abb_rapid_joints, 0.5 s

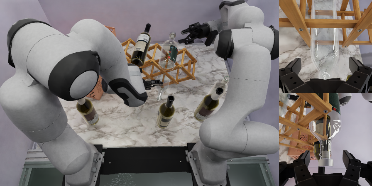R joints -7 52 -12 -78 73 58 86, 593 -220 233, -34 94 1, -4 -2 100, 60. L joints -46 8 4 -148 -144 146 53, 354 -66 105, 33 -74 -59, -17 -66 73, 85. Camera -165 40 935, 50 -2 -87, -2 -100 1
T_ROB_R: MoveAbsJ [-7.2,51.7,-12.3,-77.9,72.7,57.6,85.5], vmax, fine, tool0;
T_ROB_R: g_MoveTo 59.9;
T_ROB_L: MoveAbsJ [-45.8,8.2,3.9,-148.2,-143.5,146.1,52.6], vmax, fine, tool0;
T_ROB_L: g_MoveTo 84.9;

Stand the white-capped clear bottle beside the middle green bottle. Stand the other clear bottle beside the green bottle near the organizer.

T_ROB_R: MoveAbsJ [-6.6,51.1,-12.1,-79.1,73.3,59.3,86.2], vmax, fine, tool0;
T_ROB_R: g_MoveTo 60.0;
T_ROB_L: MoveAbsJ [-45.9,9.0,3.9,-147.5,-143.9,145.9,52.8], vmax, fine, tool0;
T_ROB_L: g_MoveTo 85.0;
